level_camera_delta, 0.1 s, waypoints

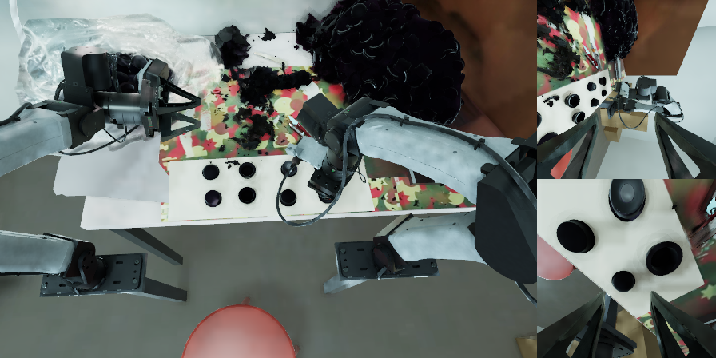R 134 665 272, 1 100 1, 55 -1 84, 60. L -146 520 360, 97 22 8, 22 -98 -2, 75. Camera 719, 0 92 39, 100 0 0

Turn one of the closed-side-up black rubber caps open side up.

R500500497498501500501 L501500496499503498499
